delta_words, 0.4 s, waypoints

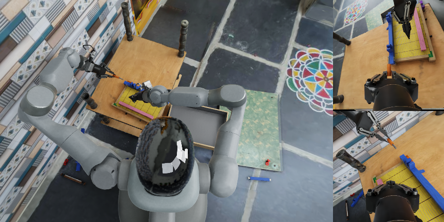R -207 1102 516, -63 72 29, 70 36 62, 0. L -300 1062 642, 55 82 17, -39 43 -81, 13. Camera 1533, 2 93 36, 100 -2 0

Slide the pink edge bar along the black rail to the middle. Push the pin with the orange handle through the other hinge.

R left 6 down 16 away 14 tipnear 2 cw 4 tipleft 3 L left 10 down 25 away 35 tipnear 2 tipleft 1 close 13
